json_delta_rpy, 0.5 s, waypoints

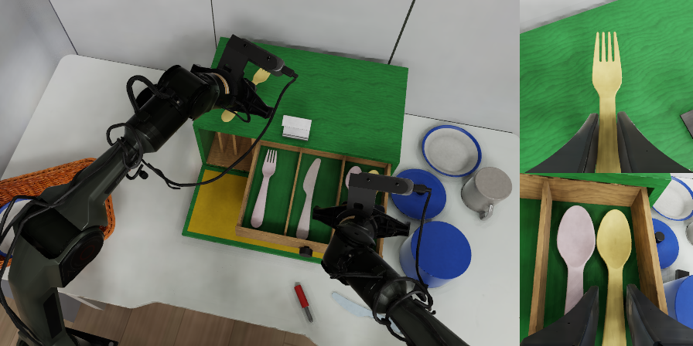R 351 -181 183, 64 -21 -74, -8 -98 21, 22. L 508 75 272, 61 -25 -75, -40 -92 -1, 13. Camera 12 -48 990, 42 8 -91, 20 -98 0

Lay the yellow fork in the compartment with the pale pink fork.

{"right": {"position": {"x": -4.9, "y": -16.9, "z": 47.5}, "rotation": {"roll": -0.4, "pitch": 2.2, "yaw": 0.6}, "grip": 0.21}, "left": {"position": {"x": -74.1, "y": -22.0, "z": -0.9}, "rotation": {"roll": 1.5, "pitch": -0.2, "yaw": 11.6}, "grip": 0.00}}
